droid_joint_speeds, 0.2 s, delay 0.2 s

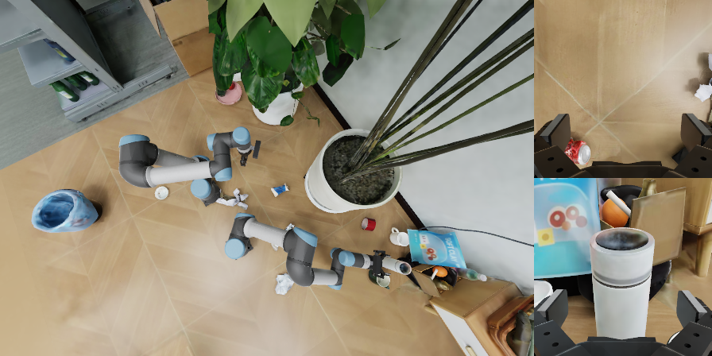R joints -228 -40 86 -210 -84 -2, 692 -746 200, 71 -65 -26, -67 -74 0, 85. L joints -205 -116 115 -88 -90 19, 330 201 308, -2 1 -100, -69 -73 1, 85. Camera 222 -190 1437, 12 19 -97, 85 -53 0

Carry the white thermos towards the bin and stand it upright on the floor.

[0.01, 0.14, -0.22, 0.08, -0.01, 0.00, 0.00, 0.00, 0.00, 0.00, 0.00, 0.00, 0.00, 0.00]
